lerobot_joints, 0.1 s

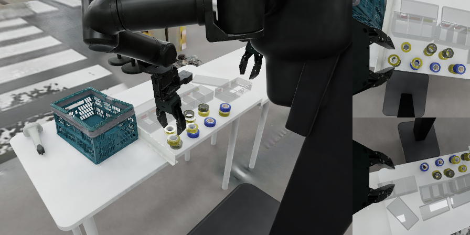R joints 50 -97 -22 -110 -29 23 35, 315 -409 132, 5 20 -98, 97 -25 0, 59. L joints 86 141 58 -115 68 51 4, 306 118 74, 3 -17 -98, -99 -13 -1, 69. Camera -291 667 709, 59 -56 -58, -69 -72 0
{"right_j1.pos": 50.3, "right_j2.pos": -97.1, "right_j3.pos": -21.8, "right_j4.pos": -110.0, "right_j5.pos": -28.6, "right_j6.pos": 22.6, "right_j7.pos": 35.3, "right_grip.pos": 60, "left_j1.pos": 86.1, "left_j2.pos": 140.6, "left_j3.pos": 58.0, "left_j4.pos": -115.0, "left_j5.pos": 67.7, "left_j6.pos": 50.8, "left_j7.pos": 4.3, "left_grip.pos": 71}

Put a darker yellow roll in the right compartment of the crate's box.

{"right_j1.pos": 50.3, "right_j2.pos": -97.1, "right_j3.pos": -21.8, "right_j4.pos": -110.0, "right_j5.pos": -28.6, "right_j6.pos": 22.6, "right_j7.pos": 35.3, "right_grip.pos": 61, "left_j1.pos": 86.5, "left_j2.pos": 140.4, "left_j3.pos": 57.9, "left_j4.pos": -115.5, "left_j5.pos": 68.4, "left_j6.pos": 51.2, "left_j7.pos": 4.8, "left_grip.pos": 73}
